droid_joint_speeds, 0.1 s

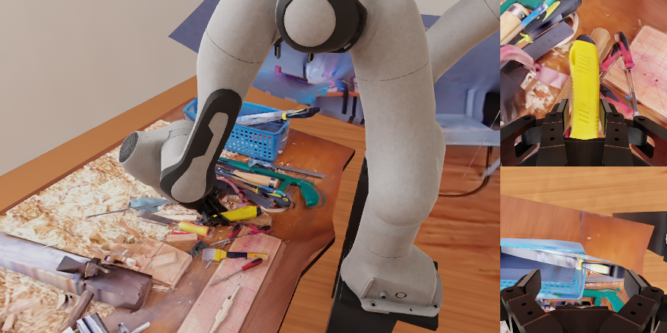R joints 0 -40 0 -155 0 113 45, 326 -227 300, -2 0 -100, -100 0 2, 85. L joints -6 21 10 -133 -27 121 130, 388 195 45, -44 -36 -82, -52 85 -9, 32. Camera 86 837 808, 25 -72 -65, -94 -33 0

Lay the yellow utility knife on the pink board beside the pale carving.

[0.00, 0.00, 0.00, 0.00, 0.00, 0.00, 0.00, 0.00, 0.01, -0.05, 0.02, 0.00, 0.03, -0.05, 0.00, 1.00]
